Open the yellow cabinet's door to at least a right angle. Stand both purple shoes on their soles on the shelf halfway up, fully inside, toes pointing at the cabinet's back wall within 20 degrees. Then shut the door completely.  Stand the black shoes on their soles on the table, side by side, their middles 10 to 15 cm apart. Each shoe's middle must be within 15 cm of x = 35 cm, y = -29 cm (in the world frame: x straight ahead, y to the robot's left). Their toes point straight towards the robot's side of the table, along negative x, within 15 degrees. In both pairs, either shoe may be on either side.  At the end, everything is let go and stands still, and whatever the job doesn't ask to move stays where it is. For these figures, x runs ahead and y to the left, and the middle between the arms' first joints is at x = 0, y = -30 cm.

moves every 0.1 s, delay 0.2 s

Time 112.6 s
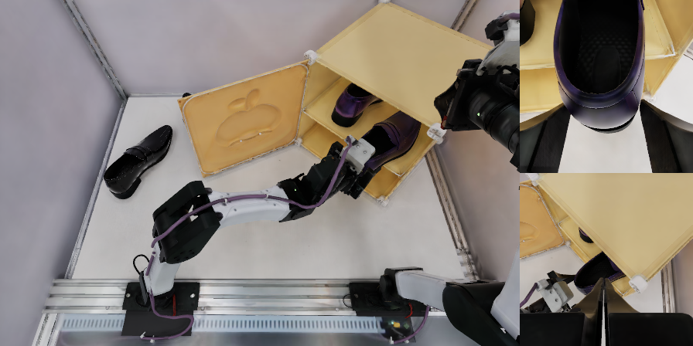C559 R572598347495536593600497506000 L559672357573521565566501425070

L498446505507500490490
L495434503508499489490
L496424504509499487490
L495425505509499486490
L496428506509499485490
L496423506510499484490
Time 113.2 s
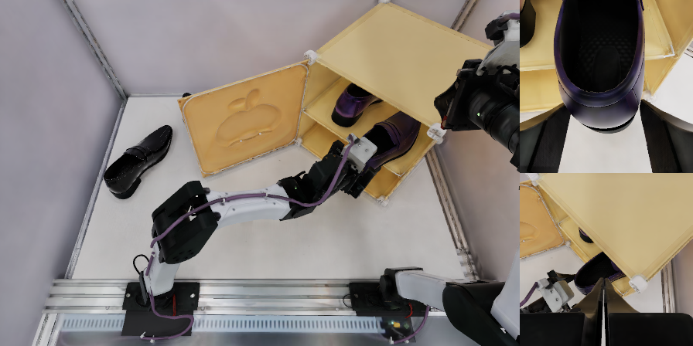C559 R572598347495536593600497506000 L559670357573522564566502424070

L496429507510498485490
L504427514512498483490
L511427521514498480490
L510430520514498480490
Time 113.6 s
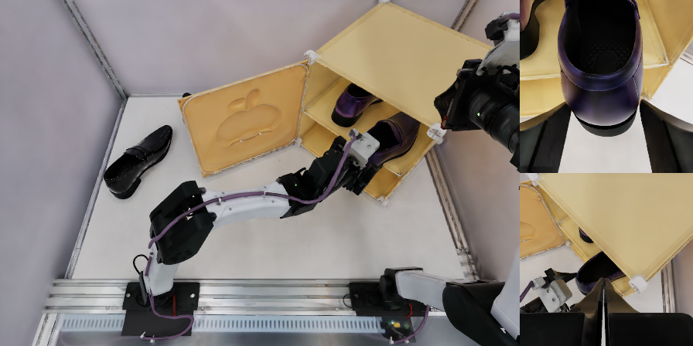C559 R572598347495536593600497506000 L560666357574521564565502424070

L517442527515498479490
L521457532515497480490
L527462539516497480490
L527464542517497479490
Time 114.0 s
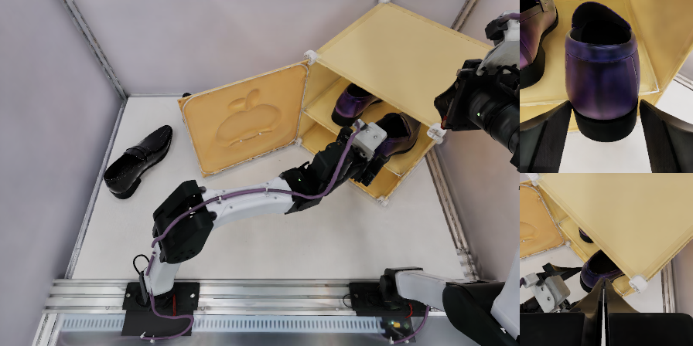C559 R572598347495536593600497506000 L567658362575508565565501424070

L524465540517497480490
L521465538516496480490
L517467534515496481490
L514469531514497483490
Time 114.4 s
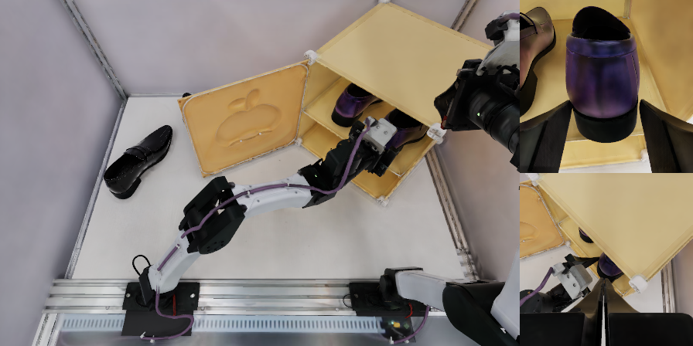C559 R572598347495536593600497506000 L577661370575499566566501425070

L507477525511497487490
L501482521509497491490
L496486517507498493490
L495488516505498495490
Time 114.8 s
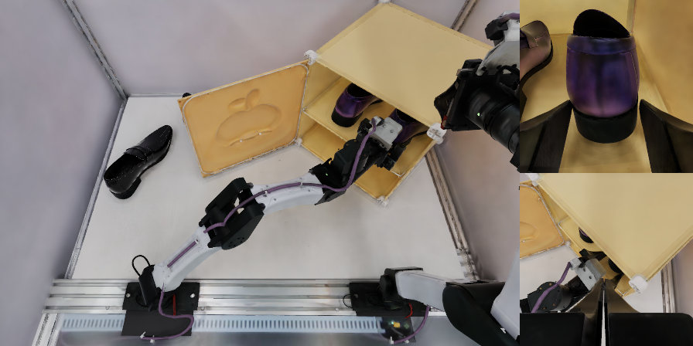C559 R572598347495536593600497506000 L583663376574491567567501426069

L495492515505498496490
L496494515504498497490
L495496515504498498490
L495499515503498498490
